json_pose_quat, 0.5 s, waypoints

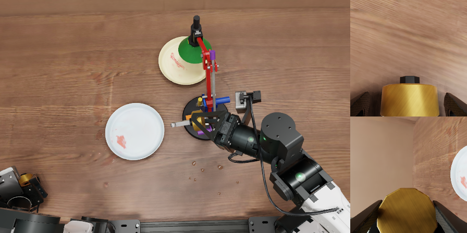R 240 -9 283, 46 85 -26, 2 -31 -95, 44. L 148 495 21, 67 29 -69, 39 -92 0, 69. Camera 36 40 917, 32 1 -95, -2 -100 -1
{"right": {"position": [0.240, -0.009, 0.283], "rotation": [0.574, -0.783, 0.132, -0.199], "gripper": 0.044}, "left": {"position": [0.148, 0.495, 0.021], "rotation": [0.080, -0.900, -0.183, -0.387], "gripper": 0.069}}

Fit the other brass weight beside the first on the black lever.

{"right": {"position": [0.240, -0.009, 0.284], "rotation": [0.576, -0.783, 0.128, -0.197], "gripper": 0.000}, "left": {"position": [0.150, 0.495, 0.020], "rotation": [0.079, -0.900, -0.187, -0.386], "gripper": 0.070}}
